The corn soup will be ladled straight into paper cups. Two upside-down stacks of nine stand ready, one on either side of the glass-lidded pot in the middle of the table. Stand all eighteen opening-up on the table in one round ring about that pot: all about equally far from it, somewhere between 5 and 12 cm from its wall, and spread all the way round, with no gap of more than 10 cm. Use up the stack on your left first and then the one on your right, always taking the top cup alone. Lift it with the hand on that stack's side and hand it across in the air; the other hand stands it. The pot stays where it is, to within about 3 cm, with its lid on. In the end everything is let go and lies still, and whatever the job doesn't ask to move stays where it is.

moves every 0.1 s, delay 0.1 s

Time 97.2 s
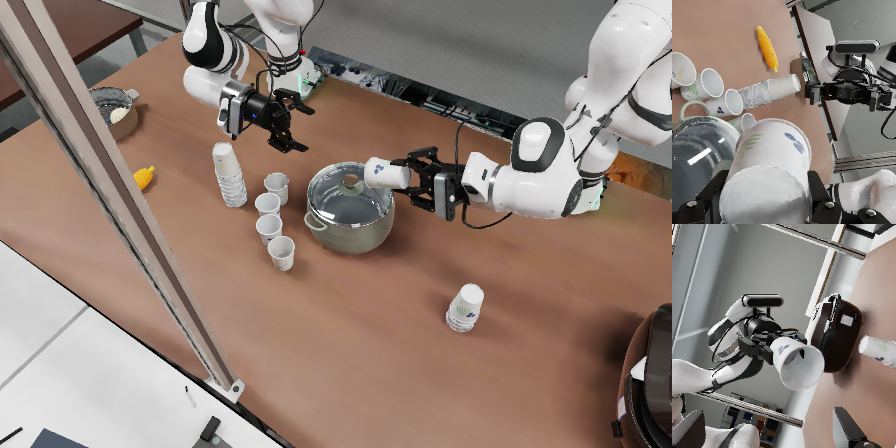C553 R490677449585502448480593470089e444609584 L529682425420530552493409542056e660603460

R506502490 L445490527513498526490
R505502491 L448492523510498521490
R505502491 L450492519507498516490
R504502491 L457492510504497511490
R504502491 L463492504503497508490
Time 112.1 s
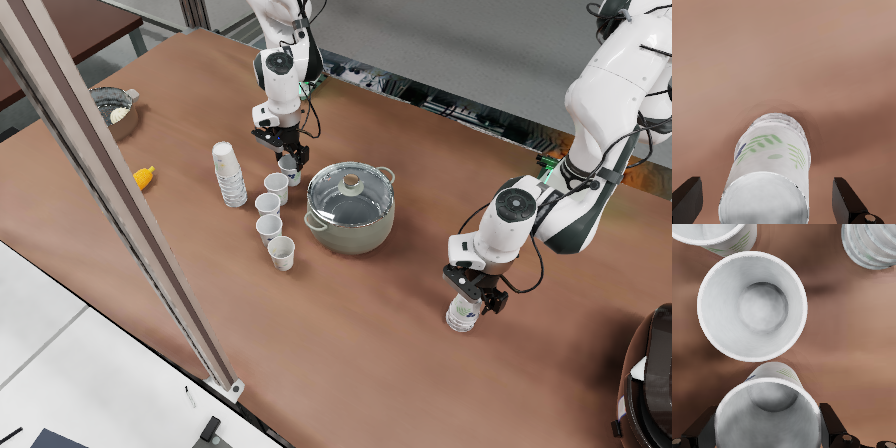C553 R466753497499600500416499555072e447609583 L581746377500600500438500578089e650610445

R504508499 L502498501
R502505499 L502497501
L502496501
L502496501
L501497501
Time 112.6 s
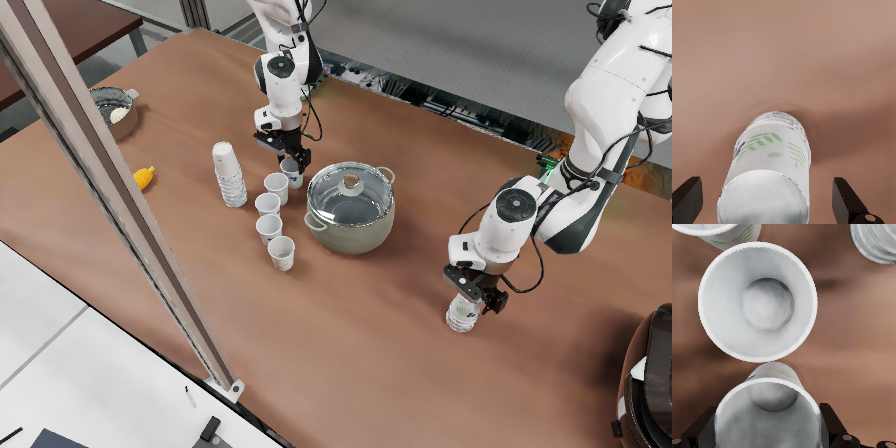C553 R467756497500600500416500555072e446610582 L581746377500600500438500578089e651610446

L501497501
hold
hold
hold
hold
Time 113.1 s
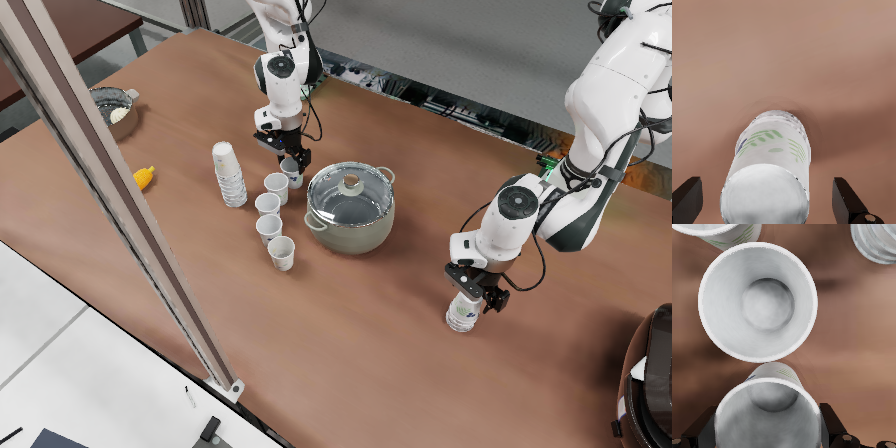C553 R467756497500600500416500555072e446610582 L582746378500600499438500578089e651610446

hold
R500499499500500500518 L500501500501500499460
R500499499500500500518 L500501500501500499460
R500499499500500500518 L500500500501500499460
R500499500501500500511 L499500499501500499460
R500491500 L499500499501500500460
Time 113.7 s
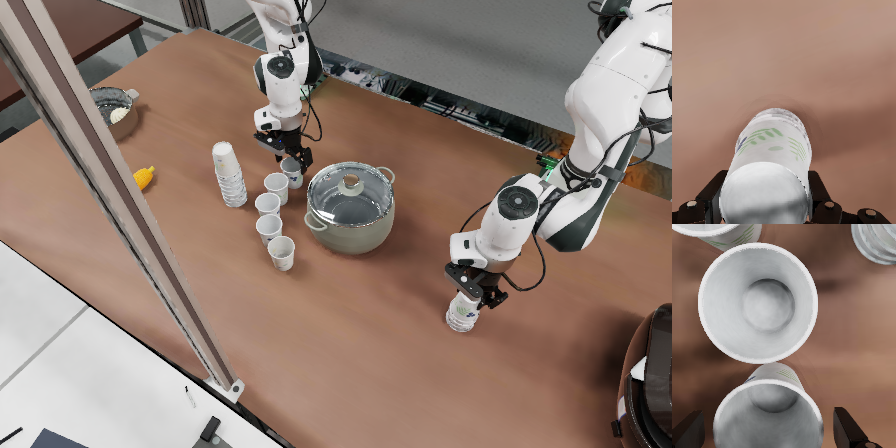C553 R467756497500600500416500555089e446610582 L582746378501600500438500578056e651610446

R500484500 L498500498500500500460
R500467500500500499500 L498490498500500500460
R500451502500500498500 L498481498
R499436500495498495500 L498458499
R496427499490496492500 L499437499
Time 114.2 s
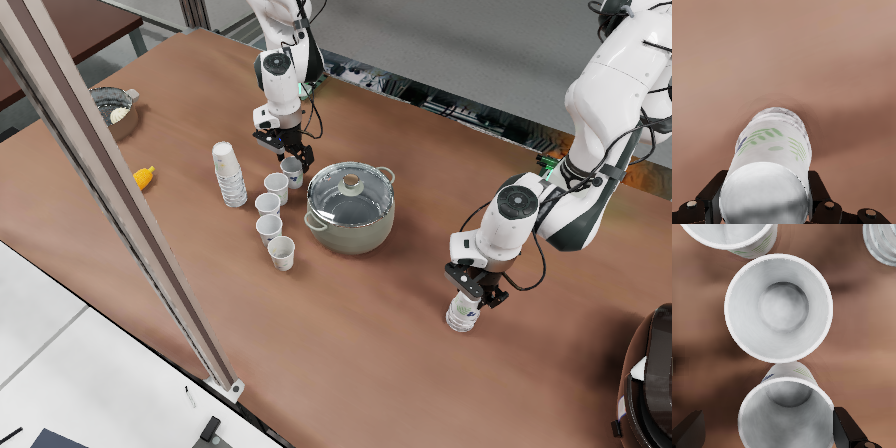C553 R470748493507600499417507556089e449608586 L582743377501600500437501578056e653609449

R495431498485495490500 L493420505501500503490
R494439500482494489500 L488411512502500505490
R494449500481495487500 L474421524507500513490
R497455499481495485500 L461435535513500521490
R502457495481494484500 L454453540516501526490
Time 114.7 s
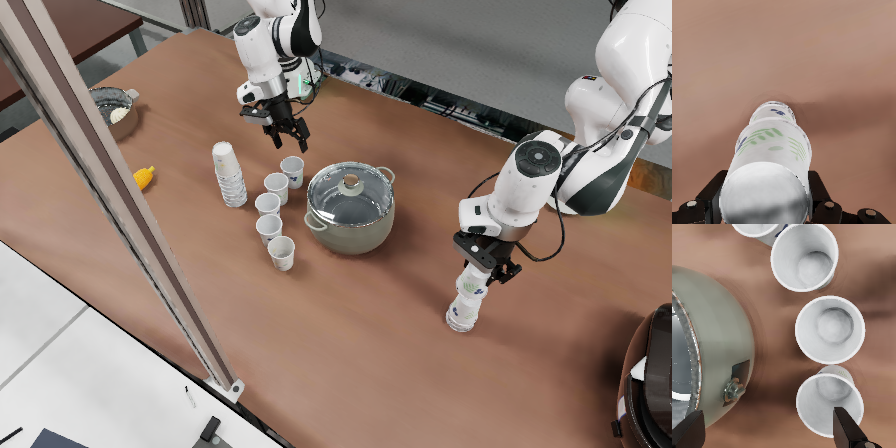C553 R471726486528594478419535546089e461603602 L577713381494600504436493577056e660604457

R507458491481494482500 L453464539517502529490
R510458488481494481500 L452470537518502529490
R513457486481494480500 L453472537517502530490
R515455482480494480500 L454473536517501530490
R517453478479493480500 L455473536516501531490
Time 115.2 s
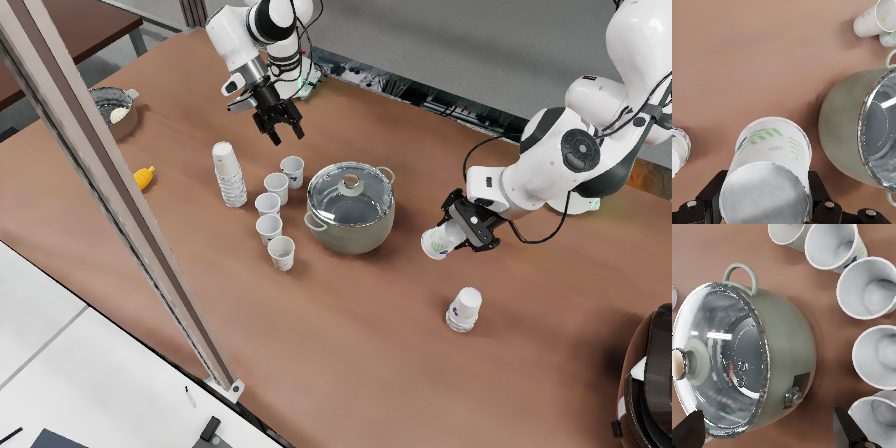C553 R473713480550577461428562531089e462603606 L559700396461588526446455571056e663602462

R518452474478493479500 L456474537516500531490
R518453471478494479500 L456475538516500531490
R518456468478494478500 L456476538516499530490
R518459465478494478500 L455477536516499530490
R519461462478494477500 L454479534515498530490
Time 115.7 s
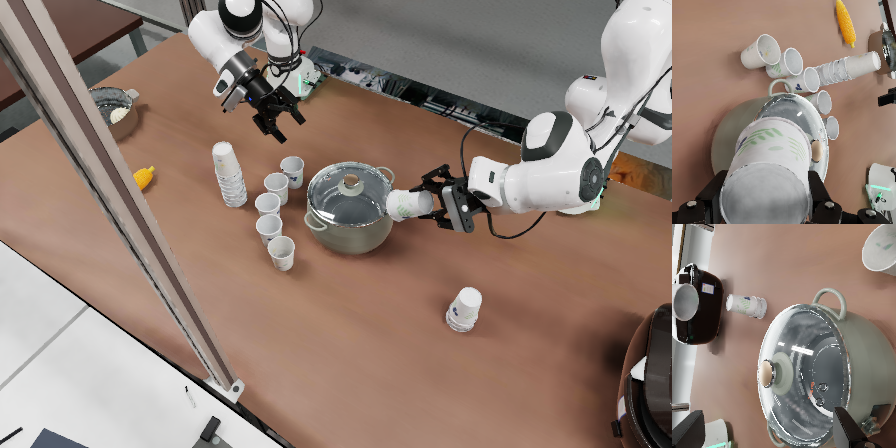C553 R478699471570551450445583508089e457603603 L542690412433560545469423557056e663603461

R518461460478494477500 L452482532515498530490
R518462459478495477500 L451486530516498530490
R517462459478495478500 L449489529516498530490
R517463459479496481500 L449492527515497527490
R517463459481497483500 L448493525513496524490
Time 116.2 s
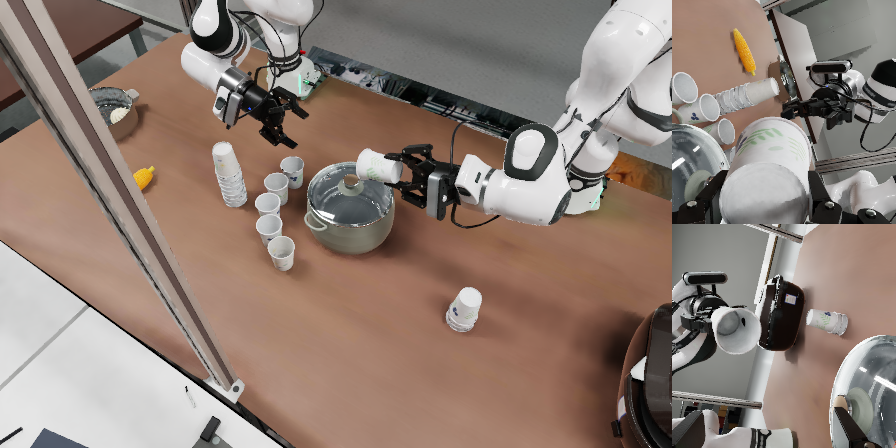C553 R484688460583519448469594485089e449606592 L525681428419521555501407537056e658604459

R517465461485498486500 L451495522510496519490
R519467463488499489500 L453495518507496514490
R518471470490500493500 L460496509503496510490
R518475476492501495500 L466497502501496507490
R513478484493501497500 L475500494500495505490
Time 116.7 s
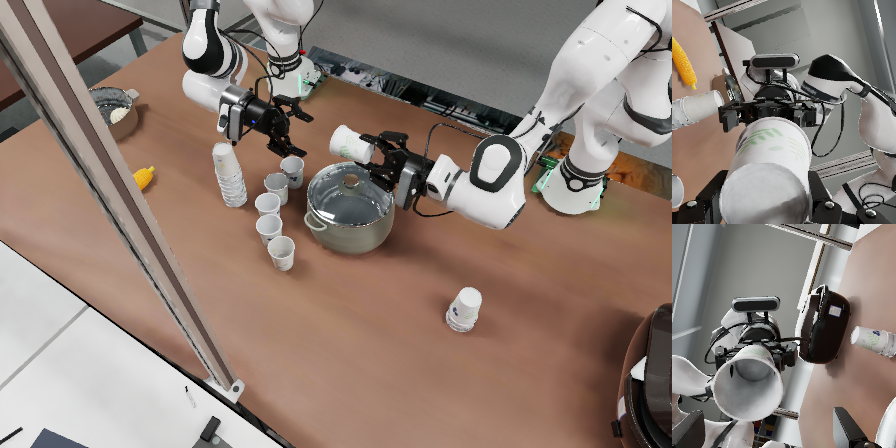C553 R490683449586504449481595475089e443610582 L512678440418503557516405528056e651607455

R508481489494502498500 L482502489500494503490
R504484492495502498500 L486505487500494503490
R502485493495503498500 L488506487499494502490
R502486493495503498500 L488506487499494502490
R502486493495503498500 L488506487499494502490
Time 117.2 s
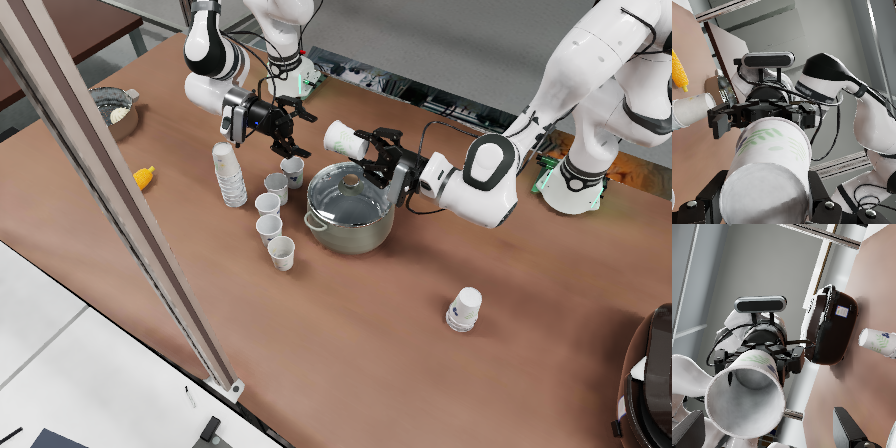C553 R491681448586502449482595473089e443610581 L510677440417501556517405527056e649608454

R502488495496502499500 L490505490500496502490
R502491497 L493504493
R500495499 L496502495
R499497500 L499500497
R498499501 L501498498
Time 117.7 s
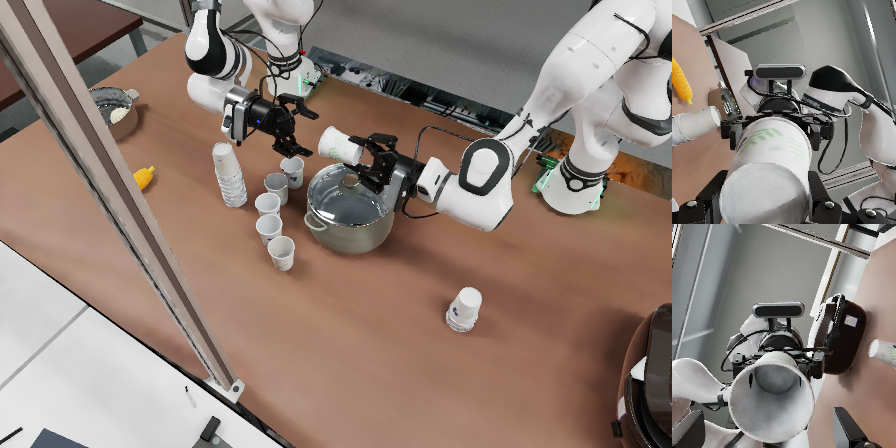C553 R492678446586500448482594470089e444610581 L507679437415500553518406528056e648609453

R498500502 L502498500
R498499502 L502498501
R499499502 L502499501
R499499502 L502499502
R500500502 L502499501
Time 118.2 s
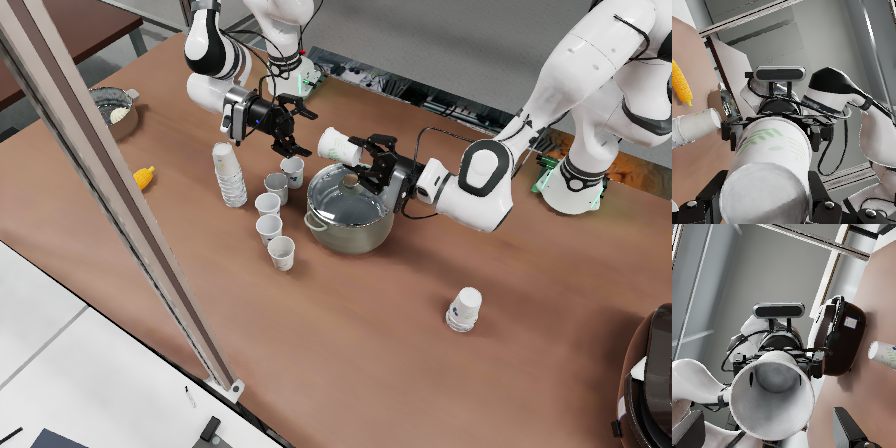C553 R492678446585500448482594470089e443610581 L507679437415500553518406528056e647609452

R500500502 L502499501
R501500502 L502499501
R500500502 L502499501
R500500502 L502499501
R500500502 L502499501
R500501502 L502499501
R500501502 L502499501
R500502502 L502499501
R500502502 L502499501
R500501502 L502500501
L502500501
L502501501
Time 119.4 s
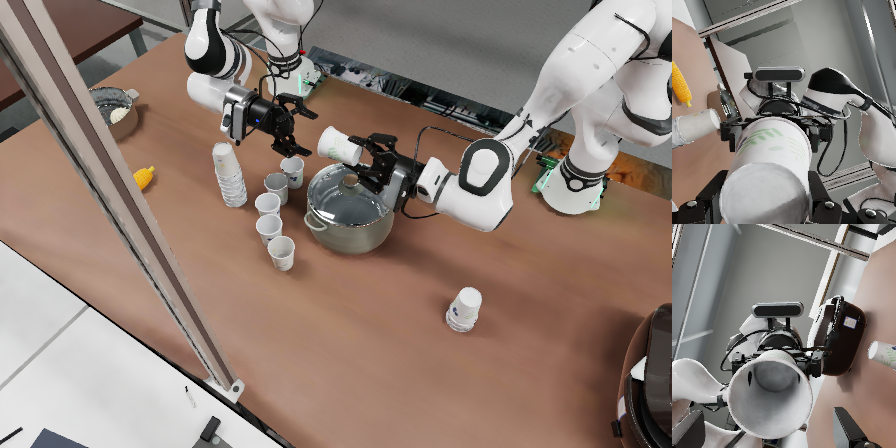C553 R492678446585500448482594470089e444610581 L508679437415500553518406528056e648609452

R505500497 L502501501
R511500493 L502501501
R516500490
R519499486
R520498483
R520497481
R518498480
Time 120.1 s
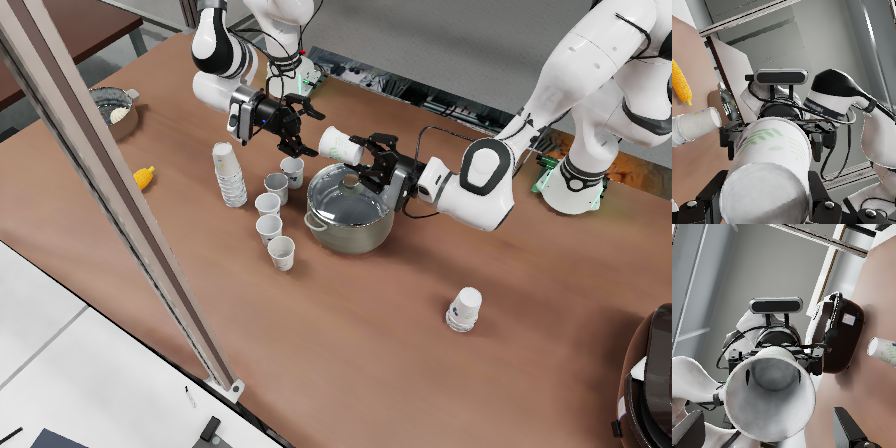C553 R497678445585502448480594471089e445610581 L508679437415500553518406528056e648609453

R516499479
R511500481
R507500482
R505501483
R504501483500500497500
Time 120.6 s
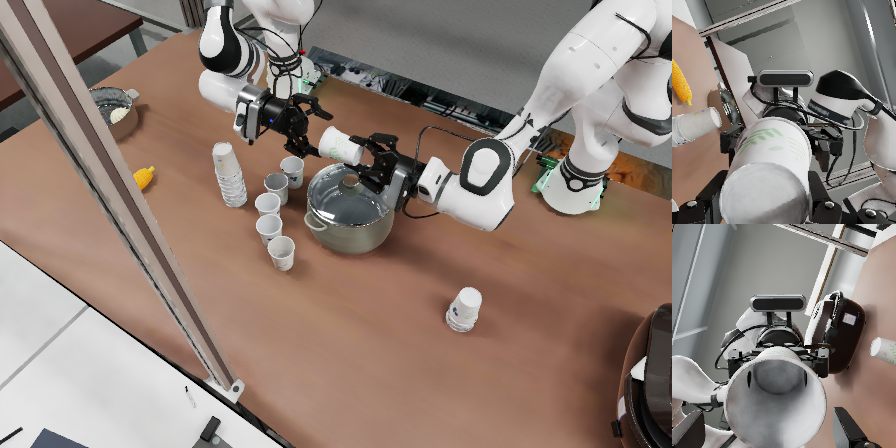C553 R500678444585502448480593470089e446610580 L508679437415500553518406528056e648609453

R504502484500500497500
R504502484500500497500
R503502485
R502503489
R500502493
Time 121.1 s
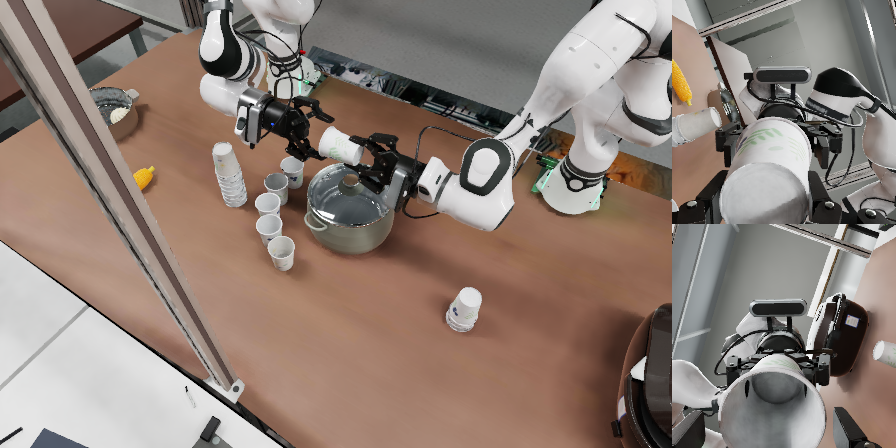C553 R501678441585500448482594470089e445611578 L508679437415500553518406528056e648609453

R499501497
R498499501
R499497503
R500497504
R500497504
